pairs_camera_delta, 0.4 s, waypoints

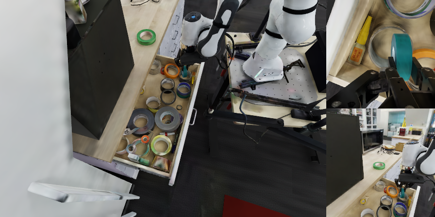R 130 -244 1069, 0 45 89, -98 15 -8, 21. Camera 798, 0 -45 -89

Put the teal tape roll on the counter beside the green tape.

position x=-16 y=-95 z=-161 rotation rx=+0.1 ry=+0.4 rz=+0.1 grip=-20
